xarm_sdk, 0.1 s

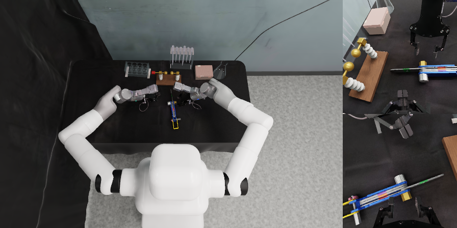R 493 -38 68, 8 63 -78, 98 -18 -4, 40. L 520 88 97, 35 -71 -61, -94 -27 -23, 2. Camera -6 10 1245, 33 -1 -94, 2 -100 1
right.set_servo_cartesian([492.6, -37.6, 67.7, -177.3, -39.1, 78.0])
right.set_gripper_position(482)
left.set_servo_cartesian([520.1, 87.5, 96.5, -159.5, -49.5, -89.6])
left.set_gripper_position(18)

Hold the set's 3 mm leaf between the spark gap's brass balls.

right.set_servo_cartesian([487.1, -34.0, 73.3, -177.1, -38.0, 72.4])
right.set_gripper_position(483)
left.set_servo_cartesian([546.0, 109.5, 106.7, -161.9, -50.4, -83.8])
left.set_gripper_position(14)
